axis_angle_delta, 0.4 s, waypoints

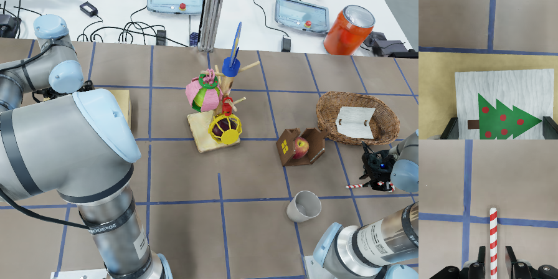R 353 -516 51, 0 0 -100, 100 7 0, 25. L 626 488 104, -1 6 -100, -7 100 6, 88. Camera 1 199 954, 49 -16 -86, -8 -99 14

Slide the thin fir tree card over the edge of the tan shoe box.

right position: 0.0 0.0 0.0; gripper: 2.6
left position: -0.5 2.1 0.0; rotation: 0.00 0.01 1.00 2.0; gripper: 8.8
